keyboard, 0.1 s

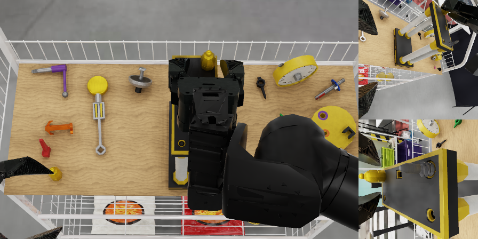R 39 778 386, 2 64 76, -100 -1 3, 46. L -179 837 189, 78 55 32, 17 30 -94, 78. Camera 1025, 0 94 35, 100 0 0

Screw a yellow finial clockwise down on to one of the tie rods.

R> q4
